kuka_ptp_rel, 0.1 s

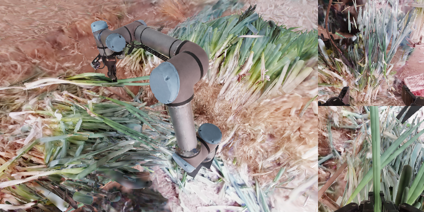R joints 73 -70 77 -89 -87 -50, 617 -489 661, -11 10 -99, -53 83 14, 12. L joints 71 -127 111 -104 -81 -15, 376 503 854, 52 -2 -85, 3 100 0, 88. Camera 24 8 1361, 30 -52 -80, -87 -50 0

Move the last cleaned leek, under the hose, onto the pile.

R: PTP_REL {A1 -2.24, A2 -0.45, A3 -0.21, A4 0.83, A5 -1.20, A6 -4.09}
R: GRIP(0.1)
L: GRIP(87.6)
